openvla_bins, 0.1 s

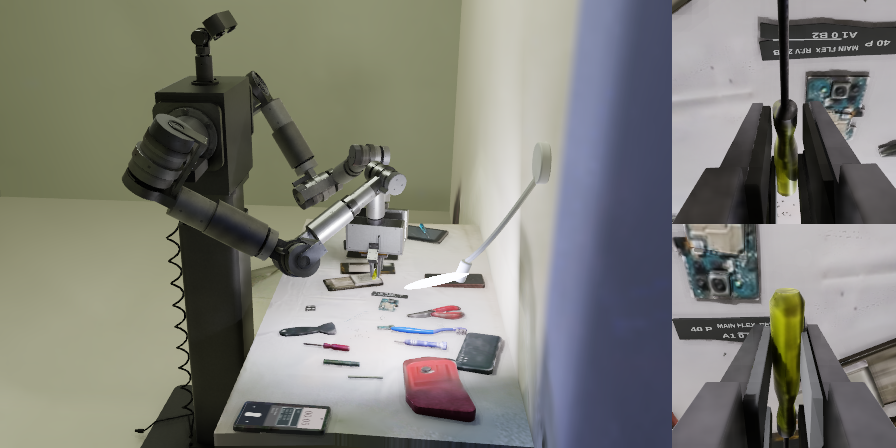R 107 131 1925, 3 87 49, -98 -8 20, 10. L 116 112 1957, -4 99 13, 98 7 -21, 12. Camera 869, 0 -94 -34

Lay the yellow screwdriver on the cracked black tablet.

128 128 128 128 128 128 0 128 128 128 128 127 128 0
